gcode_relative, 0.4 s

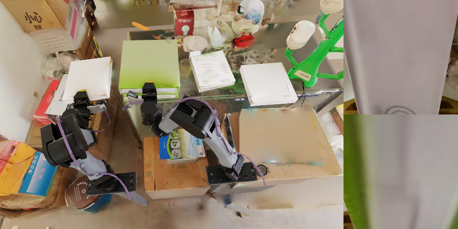R 397 68 144, 100 -4 4, -5 -6 100, 47. L 372 354 156, 100 0 -2, -2 -2 -100, 31. Camera -168 -7 896, 47 -2 -88, -8 -100 -2

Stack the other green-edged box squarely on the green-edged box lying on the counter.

T1 G91 G1 X0.1 Y0.1 Z-0.9 A-0.1 B0.1 C0.2 S10.3
T2 G91 G1 X0.0 Y0.0 Z0.0 A0.0 B0.0 C0.0 S0.0
